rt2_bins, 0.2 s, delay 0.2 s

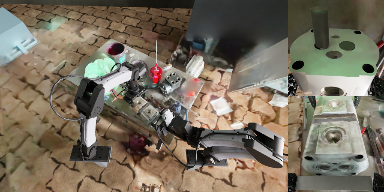R 177 -46 77, 60 65 -46, 73 -68 -2, 84. L 285 71 80, -17 -19 -97, 74 -68 0, 84. Camera -172 25 876, 53 1 -85, 3 -100 1

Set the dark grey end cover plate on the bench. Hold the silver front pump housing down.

0 128 128 128 128 129 128 137 128 128 128 128 128 128 141
